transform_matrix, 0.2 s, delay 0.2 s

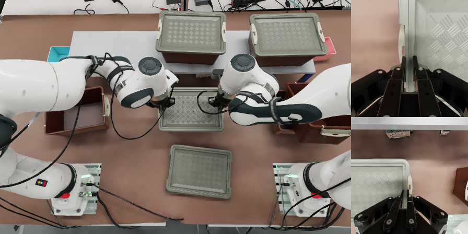R 305 -152 148, 0 1 -100, -1 -100 -1, 12. L 306 117 147, 0 -1 -100, -1 -100 1, 12. Camera -43 32 1036, 32 2 -95, 0 -100 -3
right matrix: 1.000 -0.015 0.002 0.305 -0.015 -1.000 0.007 -0.152 0.002 -0.007 -1.000 0.148; gripper: 0.012
left matrix: 1.000 -0.014 0.003 0.306 -0.014 -1.000 -0.009 0.117 0.004 0.009 -1.000 0.147; gripper: 0.012

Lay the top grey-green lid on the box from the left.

right matrix: 1.000 -0.009 -0.001 0.308 -0.009 -1.000 0.001 -0.153 -0.001 -0.001 -1.000 0.146; gripper: 0.000
left matrix: 1.000 -0.008 0.000 0.307 -0.008 -1.000 -0.005 0.118 0.000 0.005 -1.000 0.144; gripper: 0.000
